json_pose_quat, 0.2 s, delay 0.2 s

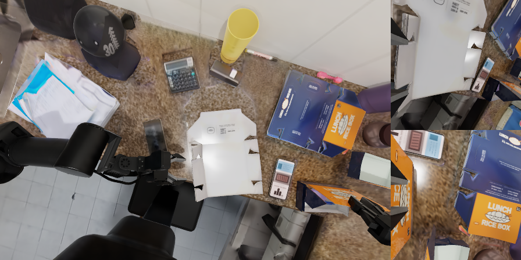R 277 -611 191, 34 7 -94, 20 -98 0, 29. L 201 -48 137, 5 -78 -63, -88 -33 34, 59. Camera 337 -51 724, 1 0 -100, 29 -96 0
{"right": {"position": [0.277, -0.611, 0.191], "rotation": [0.017, -0.979, -0.100, -0.177], "gripper": 0.029}, "left": {"position": [0.201, -0.048, 0.137], "rotation": [0.360, 0.780, -0.453, 0.240], "gripper": 0.059}}

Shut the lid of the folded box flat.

{"right": {"position": [0.233, -0.619, 0.168], "rotation": [0.017, -0.979, -0.101, -0.177], "gripper": 0.030}, "left": {"position": [0.200, -0.048, 0.137], "gripper": 0.060}}
